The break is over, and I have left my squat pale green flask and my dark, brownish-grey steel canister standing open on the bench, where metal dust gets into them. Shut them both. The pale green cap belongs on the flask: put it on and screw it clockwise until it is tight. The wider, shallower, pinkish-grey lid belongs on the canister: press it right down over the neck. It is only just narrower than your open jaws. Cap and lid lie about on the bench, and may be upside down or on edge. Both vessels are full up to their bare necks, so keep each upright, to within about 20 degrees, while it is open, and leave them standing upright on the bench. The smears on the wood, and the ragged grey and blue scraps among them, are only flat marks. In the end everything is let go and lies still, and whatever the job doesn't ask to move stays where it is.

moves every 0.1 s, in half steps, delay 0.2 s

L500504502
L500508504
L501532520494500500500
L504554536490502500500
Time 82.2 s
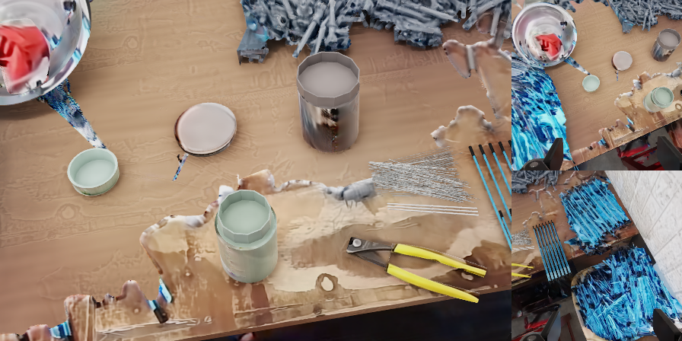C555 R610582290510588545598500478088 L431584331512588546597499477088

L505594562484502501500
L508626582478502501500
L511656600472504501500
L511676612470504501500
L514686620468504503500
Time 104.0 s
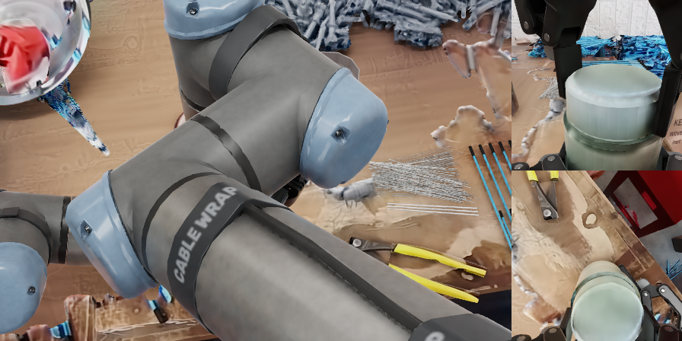C555 R488664353500600500450500413066 L493676352595530508509499400070

R500498502500524500490
R500498502500530500490
R500500502500532500490
R500500500500500500490
R500500500500500500490
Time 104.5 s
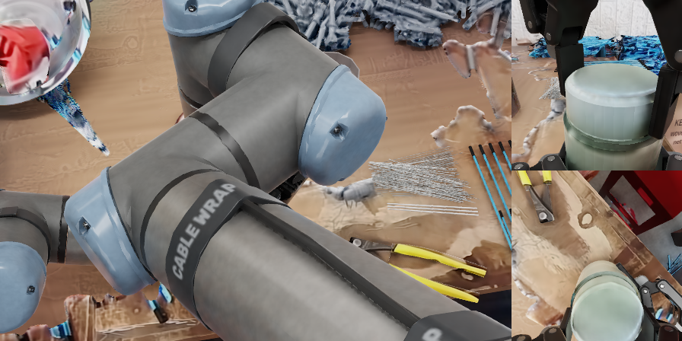C555 R488663353499600500441500419065 L493676353595530508509500400070

hold
hold
hold
hold
hold
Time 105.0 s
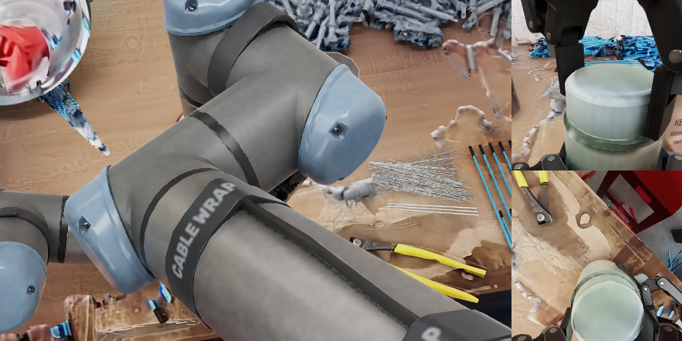C555 R488663353499600500441500419065 L493676353595530508509500400070

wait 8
R500512500
R500514500
R500514500500504500490
R500514500500510500490
R500510502500514500490
R500510502500518500490
R502510502500524500490
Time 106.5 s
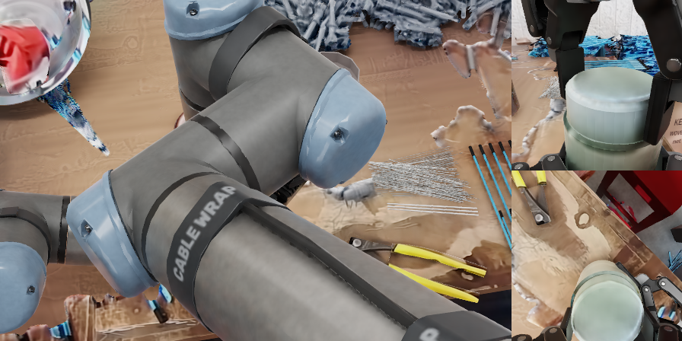C555 R488664353499600500439499421065 L493676352595531508509499400070

R502508502500528500490
R504508502500534498490
R504508502500540498490
R506506502500550498490
R506506502498558498490
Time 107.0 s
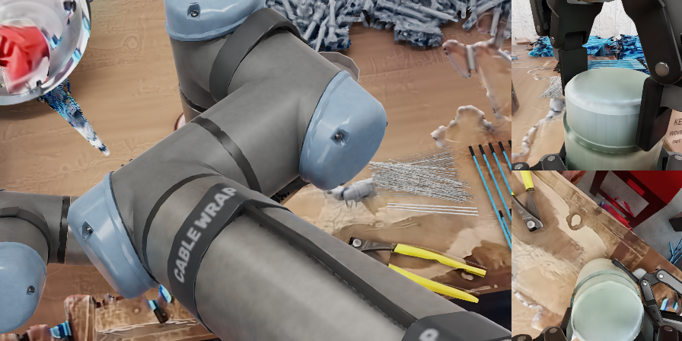C555 R488664353499600500429499430065 L493676352595531508509499400070

R506506502498564500490
R506506502498568500490
R506506502498570500490
R506504502500570500490
R506504502500570500490
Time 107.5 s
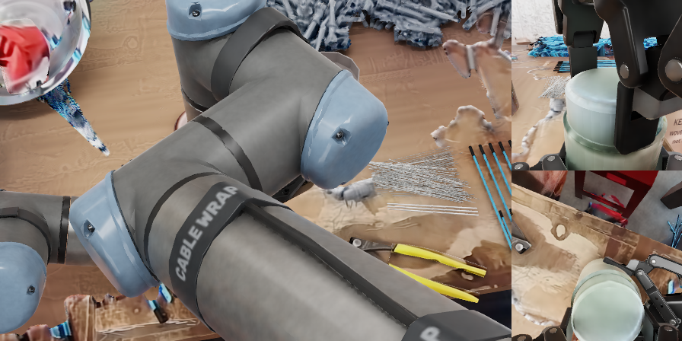C555 R488665354499600500410499456065 L493676352595531508509499400070

R506504502500570500490
R506504500500566498490
R506502500500562498490
R504502500498554500490
R504502500498548500490
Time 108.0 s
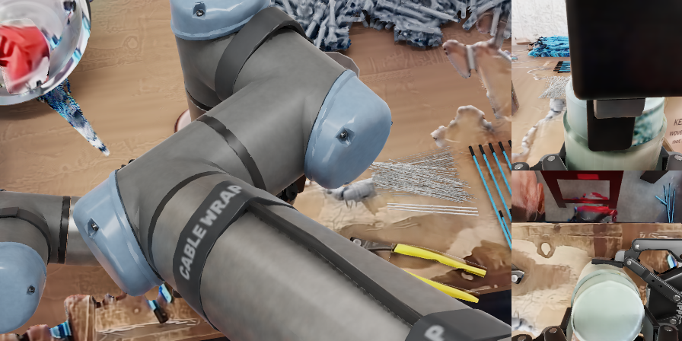C555 R489665354499600501400499490065 L493676352595531508509499400070

R504502498498544500490
R504502498500540500490
R502502498500540500490
R502502498500538500490
R502502498500538500490
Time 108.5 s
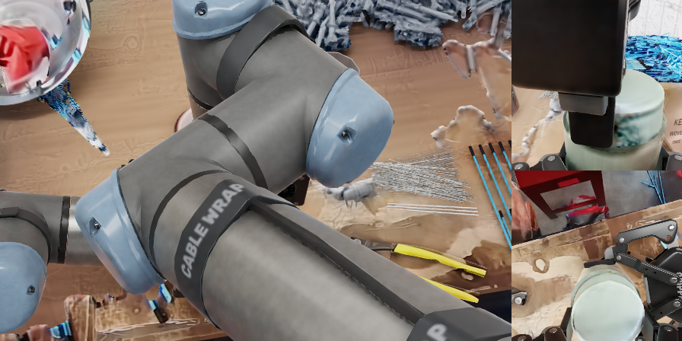C555 R489665354499600501401499515065 L493676352595531508509499400070

R502502498500538500490
R502502498498538500490
R502502498498538500490
R500500500500500500490
R500500500500500500490
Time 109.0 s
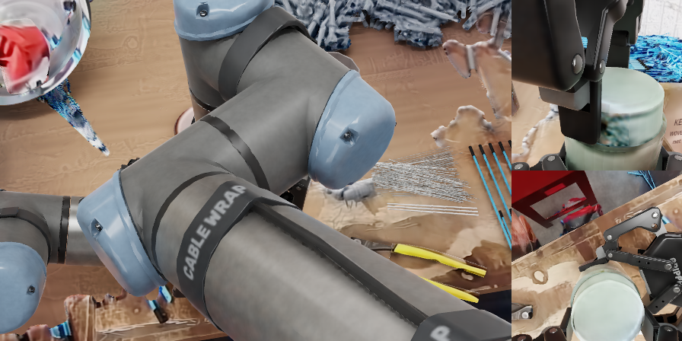C555 R490665354500600501406499534065 L493676352595531508509499400070

R500498502500494500490
R500496502
R500494502
R500494502
R500494502
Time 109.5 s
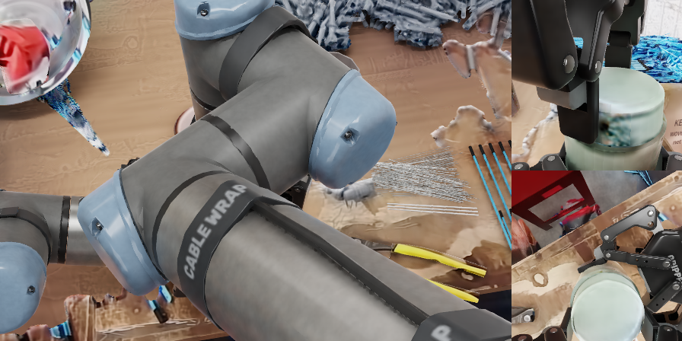C555 R490664354500600501406499534064 L493676353595530508509499400070

R500494502
R500496502
R500496500
hold
R500496500500508500490
R502496500500516500490
R502496500500524500490
R502496500500528500490
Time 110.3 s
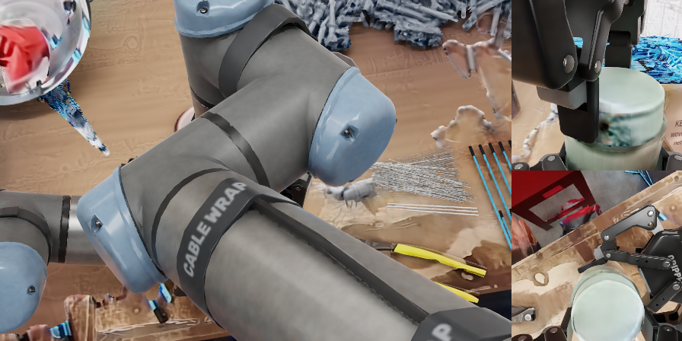C555 R490664354500600501407500536064 L494675353595530509509500400070

R500500500500500500490
R500500500500500500490
hold
hold
hold
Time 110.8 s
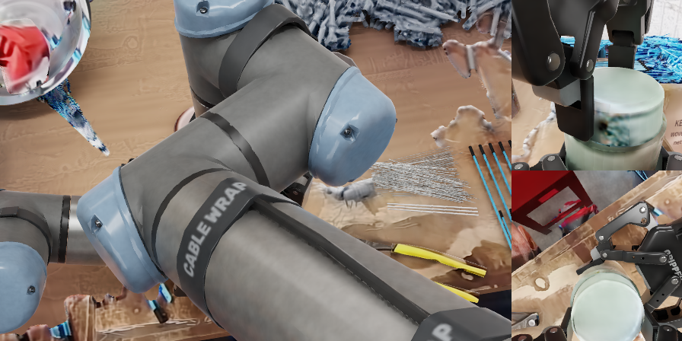C555 R490664354500600501409500541064 L494675353595530509509500400070

hold
R500500500500500500524 L498502498500500502518
R500498500500500500524 L498502498500500500518
R500496500500500500524 L498502498500500500518
R500494500500500500524 L496500498500500500518
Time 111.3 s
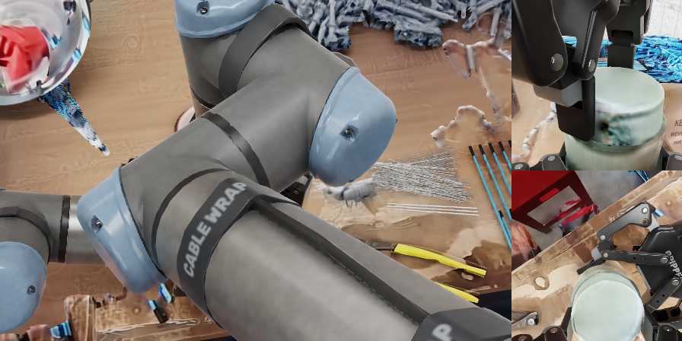C555 R490664354500600501409500541064 L493676353595531508509500400070

R502478500500500500522 L486494499500500500517
R502460500500500500507 L478490497
R516434491496500502500 L452476498500502502500
R531412483494500502500 L428466501500504504500
R566406463486500505500 L413462518505516514500
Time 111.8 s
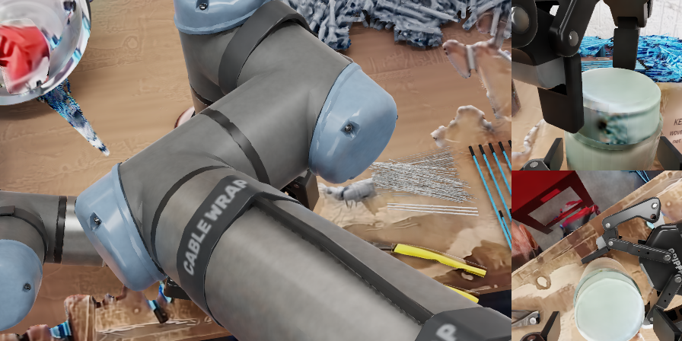C555 R491662354500600500409500540088 L491675352595531508509500400088

R596406446480500507500 L405460534509526524500
R629414428472500509500 L415470572516544543500
R652424413466500512500 L427480603523560559500
R662432406467500514500 L436492639530574579500
R664438404467502516500 L447502663536582592500
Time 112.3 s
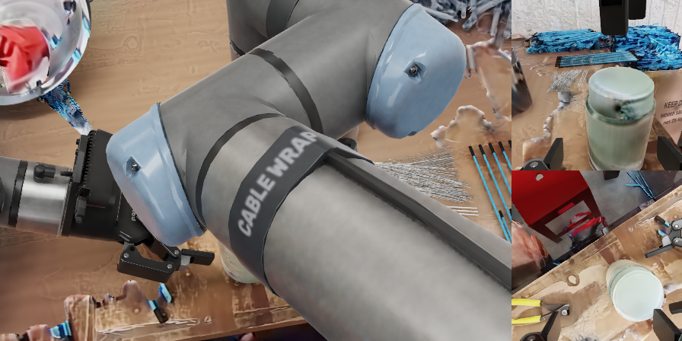C555 R504648347497600491408501540088 L478670358591542498496504400088

R642448417471502515500 L450508684543584606500
R619458430477502515500 L451510700549582614500
R584470450482502511500 L453508706555574616500
R555480467488502509500 L454506710559566613500
R531488481494502504500 L463502686555554598500
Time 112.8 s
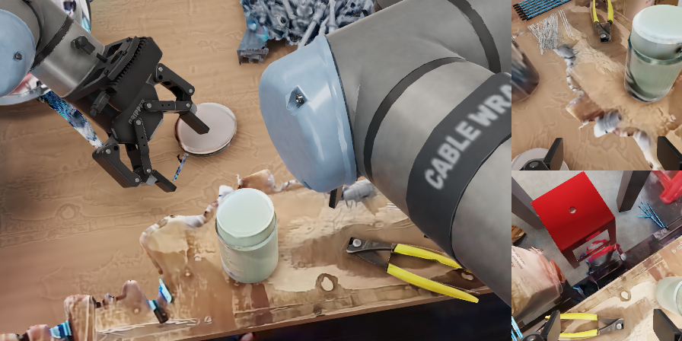C555 R525640334490596476409501540088 L470672383551584479450509414088

R516492489 L469500660550542584500
R508496494 L481498615537528560500
R504496498 L488498579526518541500
L494500546515510523500
L499500524509506512500
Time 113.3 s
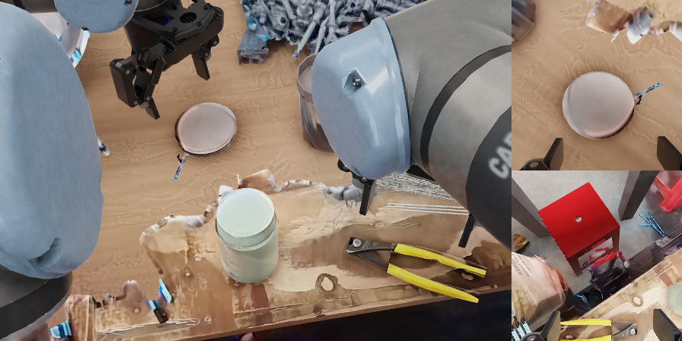C555 R529639332488596473409500541088 L464673408505600496428501431088

L501502512504504506500
L502502506
L504502502
L504502502
L504502500
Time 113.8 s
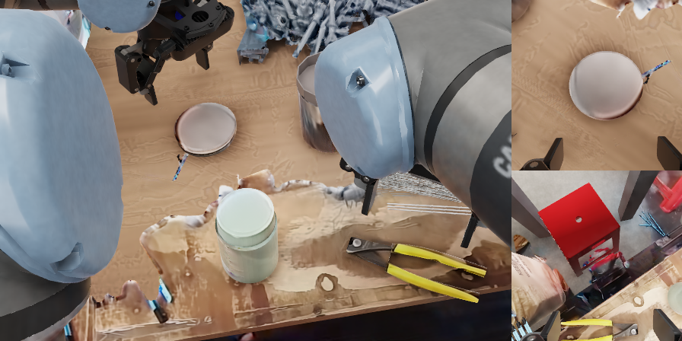C555 R529639332488596473409500541088 L464672411500600500426500432088

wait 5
L500502500
L500504500
L500514498
L502522496
L504536494
L506546492
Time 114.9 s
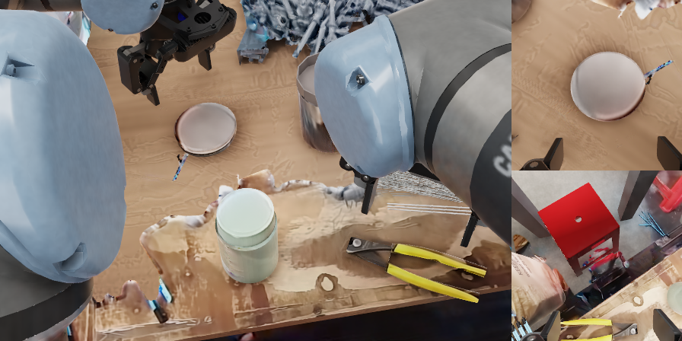C555 R529639332488596473409500541088 L464673411500600500426500433088

L508550492
L508552490
L511548487
L513544485
L515540483
